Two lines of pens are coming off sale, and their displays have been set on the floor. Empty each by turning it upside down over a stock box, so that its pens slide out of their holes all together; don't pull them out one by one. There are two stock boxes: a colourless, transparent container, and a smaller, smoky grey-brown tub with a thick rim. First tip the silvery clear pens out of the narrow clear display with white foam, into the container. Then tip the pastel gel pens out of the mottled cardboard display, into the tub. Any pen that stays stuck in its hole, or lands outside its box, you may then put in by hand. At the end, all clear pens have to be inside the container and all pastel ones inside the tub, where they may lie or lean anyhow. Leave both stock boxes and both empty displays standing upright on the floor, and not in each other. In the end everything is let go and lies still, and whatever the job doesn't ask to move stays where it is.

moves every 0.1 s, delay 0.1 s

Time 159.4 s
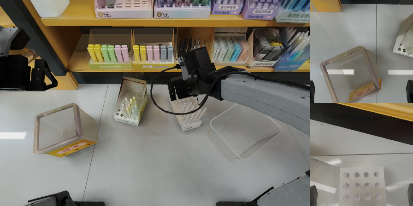C555 R525618350482580557596501528098 L423570315501588547600498502098

R500500500501500500460
R500500500501500500460
R501500500500500500460
R500500500500500500460
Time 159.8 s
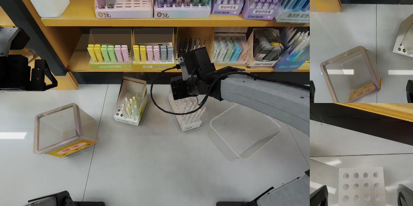C555 R525618350483580558596501528076 L423570315501588547600498502098

R500500500500500500460
R497491502501501500490
R496483504502503501490
R496479503501509501490
R495475502500515501490
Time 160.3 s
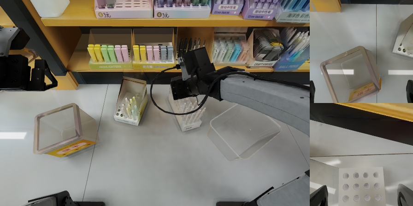C555 R525618350484580558596500527076 L423570315501588547600498502098

R495476501500519501490
R498481499500521501490
R502490497500523500490
R504496497500524500490
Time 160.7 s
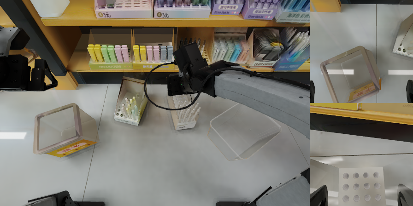C555 R523614349492580559599501513076 L423570315501588547600498502098

R503498499501522500490
R503497502502518500490
R503495504504515500490
R502494505504511500490
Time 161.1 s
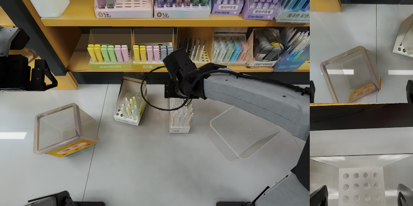C555 R523618347503581558600499495076 L423570315501588547600498502098

R502496505503508500490
R501498505503505500490
R501499504502504500490
R501499503501503499490
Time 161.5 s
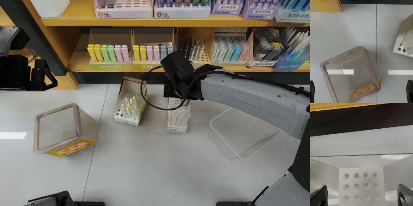C555 R523618348507580560599500489076 L423570315501588547600498502098

R501499502
R501499502
R501499502
R501499502
R501499502
R501499501
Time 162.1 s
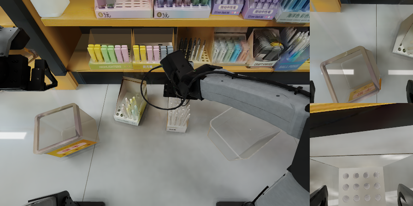C555 R523618348507580560599500488076 L423570315501588547600498502098

hold
hold
hold
hold
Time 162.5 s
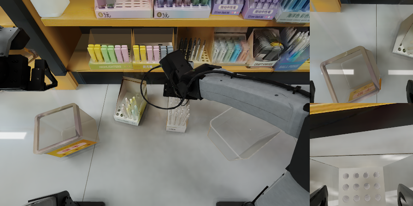C555 R523618348508580560599500486076 L423570315501588547600498502098

R500499501501500500524
R500499501501500500524
R500499501500499500521
R499498500
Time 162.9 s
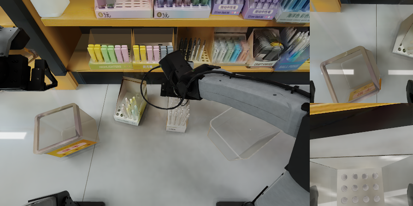C555 R524619349510579560599499485097 L423570315501588547600498502098

R498497499
R498497499
R498497499
R497489492504498501500
R496480485509498500500
R495471473516498499500
R496462466522499498500
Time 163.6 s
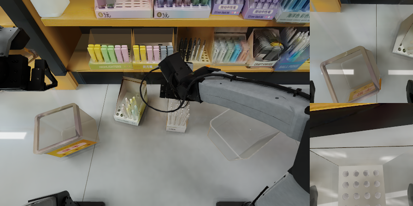C555 R522618346509578562599499487098 L423570315501588547600498502098

R498463463526501498500
R501469464528503499500
R503483466528505499500
R504493468528506499500
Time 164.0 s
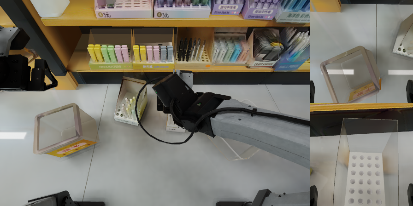C555 R519610332507562578600498493098 L423570315501588547600498502098

R504501477527507501500
R505504484525507502500
R505502493523507504500
R504503498520506504500
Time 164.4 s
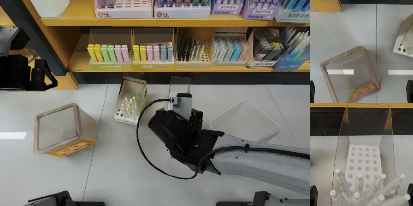C555 R519615322509545589600495493098 L423570315501588547600498502098

R503506500517504503500
R503509500514503502500
R502508500513503501500
R501508501512502501500
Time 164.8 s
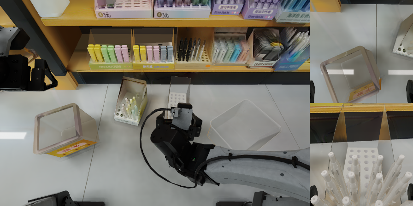C555 R519619322510532594599497490098 L423570315501588547600498502098

R502509501511502501500
R503509501510502501500
R503503501508502502500
R502501500508502502500
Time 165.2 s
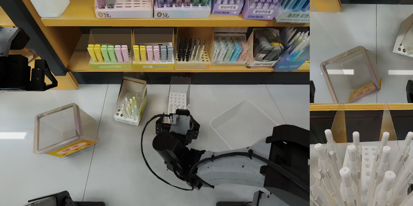C555 R519624322511524596599497489098 L423570315501588547600498502098

R503501500507501502500
R504506499506501500500
R505506499504501499500
R504504499504501500500
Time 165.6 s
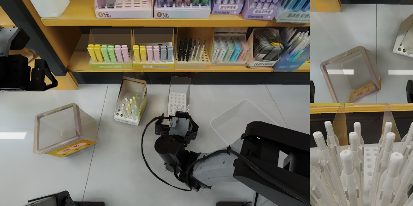C555 R519626323511519598599499489098 L423570315501588547600498502098

R505504500504501500500
R506506499503501499500
R506506499502502499500
R506504499502502499500
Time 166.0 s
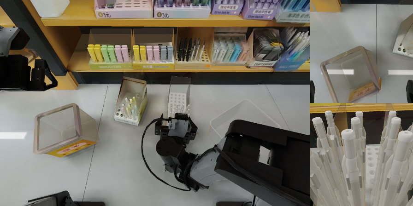C555 R518628323510516598599500490098 L423570315501588547600498502098

R506503499
R506503499
R505502498
R505502498
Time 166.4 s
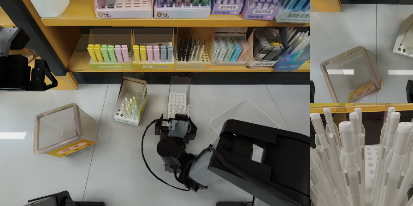C555 R518628323511515598599501489098 L423570315501588547600498502098

R505503498
R505503498
R504503498
R503502499
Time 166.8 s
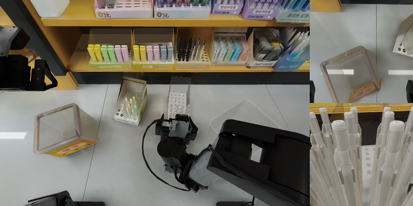C555 R519628323512514598599500488098 L423570315501588547600498502098

hold
hold
hold
hold
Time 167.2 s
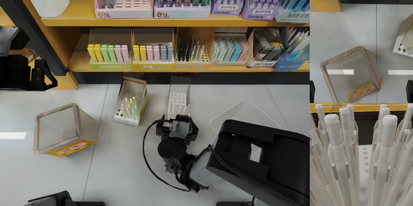C555 R520628323512515598599499488098 L423570315501588547600498502098

R500500500500499500460
R500500500500499500460
R499500500500499500460
R498500500500499500460
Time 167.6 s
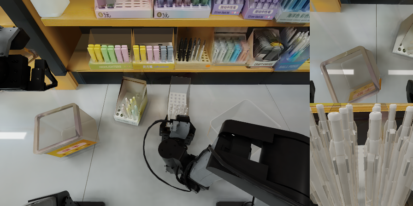C555 R520628323512514598599499488076 L423570315501588547600498502098

R498500500500499500460
R498500501500499500460
R498488501500499499490
R498475501499499498490
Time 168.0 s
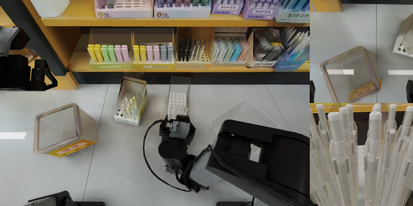C555 R520628323512514598599499488076 L423570315501588547600498502098

R499465503497500490490
R500457506496501484490
R502460507494502479490
R506466507493503474490
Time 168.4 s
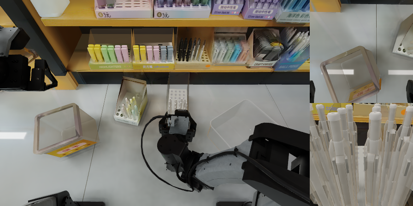C555 R519620323512516598599489490076 L423570315501588547600498502098

R513471505492504471490
R518471504492505471490
R519470502493506474490
R520468501495506478490
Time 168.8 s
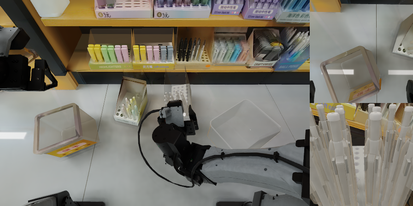C555 R521613324517521596592462492076 L423570315501588547600498502098

R518471500498506483490
R517474500499506487490
R514478501501506492490
R510478502503506497490
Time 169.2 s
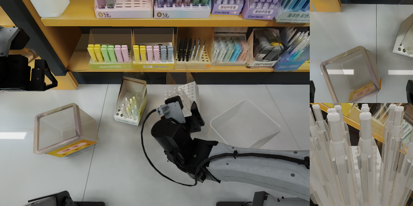C555 R524610324522524595583444495076 L423570315501588547600498502098

R508477503505506501490
R506476503506505503490
R505475504506505504490
R505475504507505505490
